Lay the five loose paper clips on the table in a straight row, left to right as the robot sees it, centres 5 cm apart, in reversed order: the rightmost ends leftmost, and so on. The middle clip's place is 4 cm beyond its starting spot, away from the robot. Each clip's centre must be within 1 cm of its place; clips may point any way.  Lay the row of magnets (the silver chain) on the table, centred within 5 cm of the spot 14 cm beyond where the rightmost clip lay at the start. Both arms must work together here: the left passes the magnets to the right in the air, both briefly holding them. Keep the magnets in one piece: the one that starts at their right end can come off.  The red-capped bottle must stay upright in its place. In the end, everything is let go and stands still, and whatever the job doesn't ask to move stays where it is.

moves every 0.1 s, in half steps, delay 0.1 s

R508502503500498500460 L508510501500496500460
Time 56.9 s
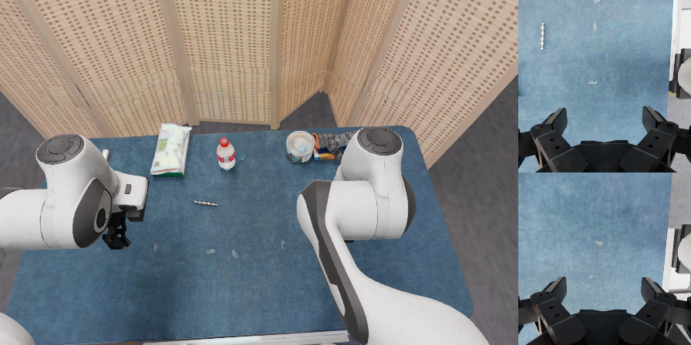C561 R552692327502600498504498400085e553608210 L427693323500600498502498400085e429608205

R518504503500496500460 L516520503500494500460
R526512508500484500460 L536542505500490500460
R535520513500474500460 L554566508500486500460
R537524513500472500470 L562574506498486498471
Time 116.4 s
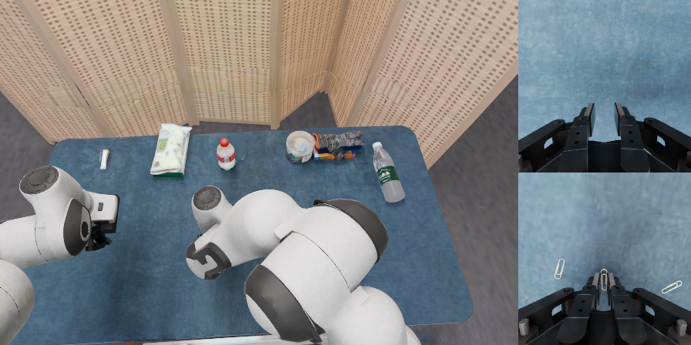C561 R474765335502600499597499526009e523615281 L400725327500600500509500400024e426601229

R488504503
R488502503
R488500503
R486498505
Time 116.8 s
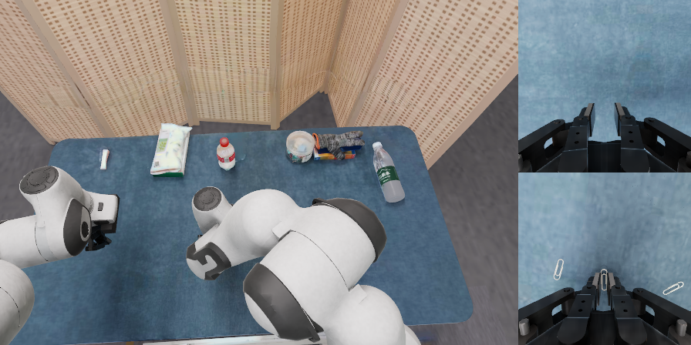C561 R474766335502600499597499526009e523615282 L400725327500600500509500400024e426601229

R486498505
R488500503
R492500501
R496502500
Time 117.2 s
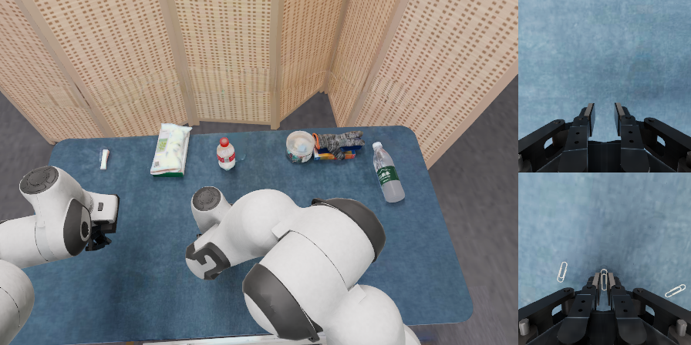C561 R473765336501600500597499526009e523615282 L400725327500600500509500400024e426601229

hold
hold
hold
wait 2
R500498500498498500515
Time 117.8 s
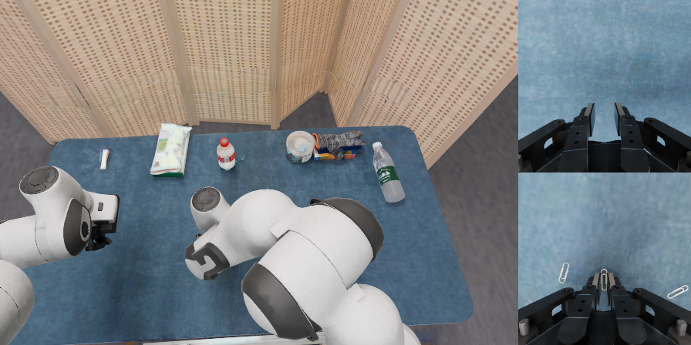C561 R472766336500600500597500526009e522616282 L400725327500600500509500400024e426601229

R500500500498498500515
R504492496498496500515
R510484495498492500500
R531474482498478500500
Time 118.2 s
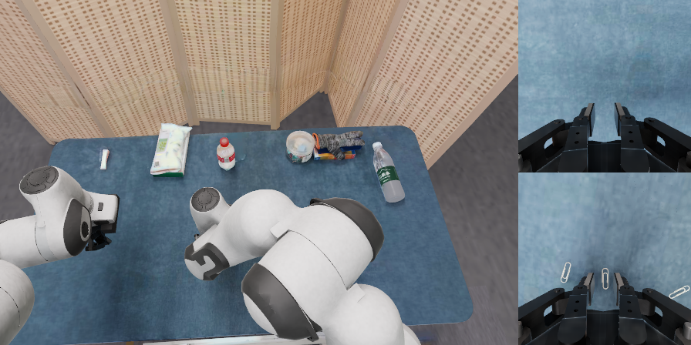C561 R472765336500600500596500527024e523615282 L400725327500600500509500400024e426601229

R552464468500466500500
R552464468500470500500
R563466458500470498500
R563472454500470500500
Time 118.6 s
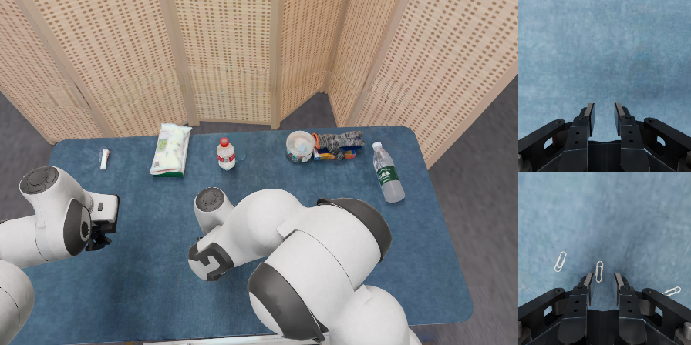C561 R475764334500600499593500538024e525614281 L400725327500600500509500400024e426601229

R564478452502470500500
R553480462502476500500
R544490467502482500500
R536496475502486500500
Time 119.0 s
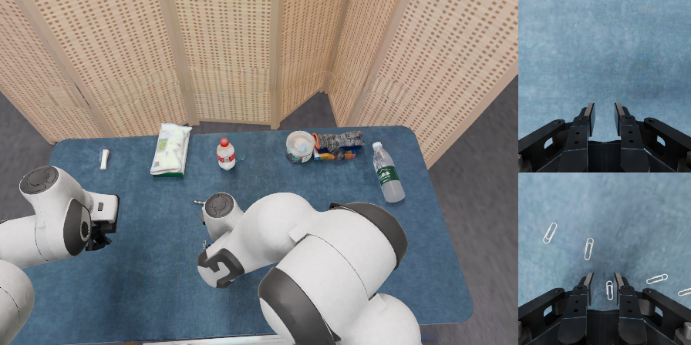C561 R481764330501600499587500549024e528611279 L400725327500600500509500400024e426601229

R528496480502490502500
R523498484502492502500
R519500487
R517502489
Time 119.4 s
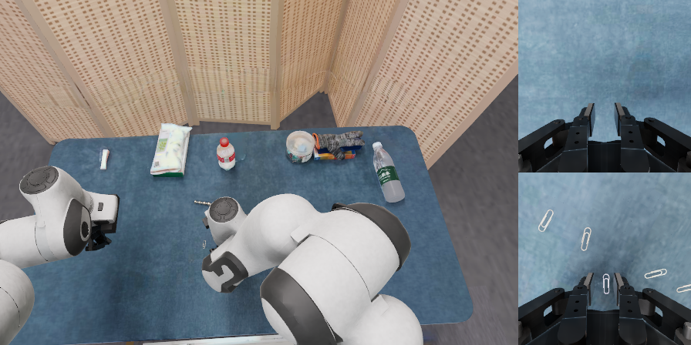C561 R483765328500600499586500552024e529611279 L400725327500600500509500400024e426601229

R517506491
R515508491
R515510491
R515510493
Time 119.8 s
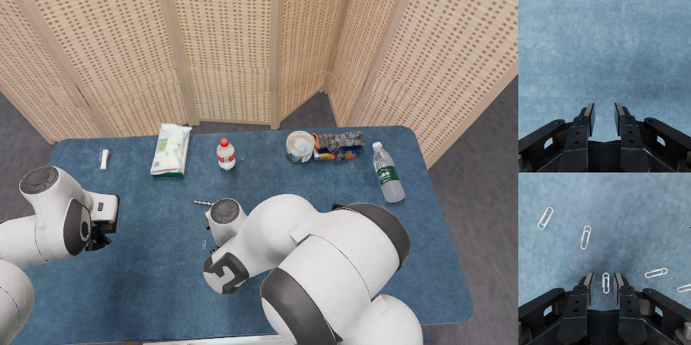C561 R483765328500600500585500552024e529611279 L400725327500600500509500400024e426601229

R515508493
R514504495
R514502495
R514504495
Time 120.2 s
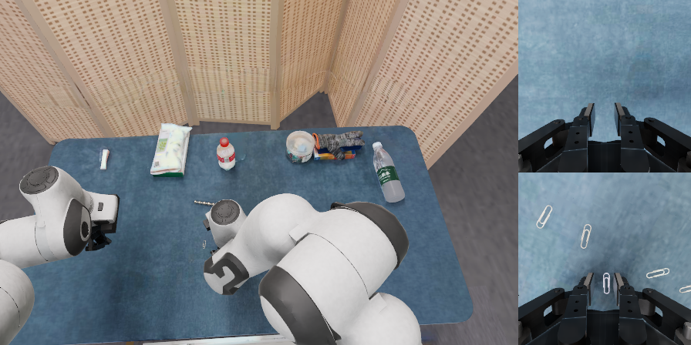C561 R483766327500600500585500552024e528612279 L400725327500600500509500400024e426601229

R514506495
R510506497
R508506499
R506506500
